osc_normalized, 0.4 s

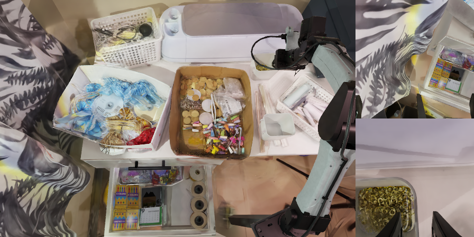R 496 -550 67, 45 -8 -89, -34 -94 -9, 28. L 275 361 316, 48 1 -88, 3 -100 0, 98. Camera 147 -10 776, 36 -14 -92, -36 -93 0

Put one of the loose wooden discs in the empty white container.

[0.001, 0.008, 0.160, 0.002, -0.005, 0.001, 0.39, 0.000, 0.000, 0.000, 0.000, 0.000, 0.000, -1.00]
